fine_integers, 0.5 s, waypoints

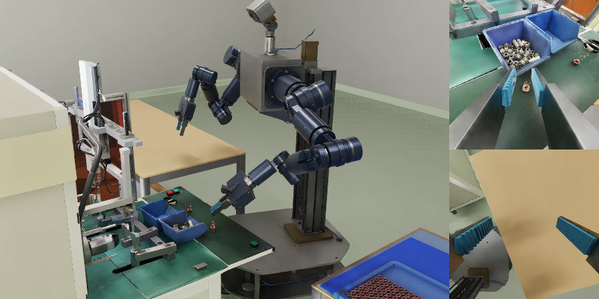R 380 -422 121, 31 2 -95, 0 -100 -2, 92. L 410 407 82, 75 -15 -65, -16 -99 4, 22. Base. Camera 796 2010 917, -24 -91 -34, -97 26 0
38031,-42151,12135,-30811,107,-4867,9162,40954,40661,8246,27506,-1918,12689,2232,0,0,0

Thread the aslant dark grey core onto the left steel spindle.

37978,-42187,12888,-30804,167,-4818,9162,43580,41074,9006,29118,1558,9504,2087,2,0,0
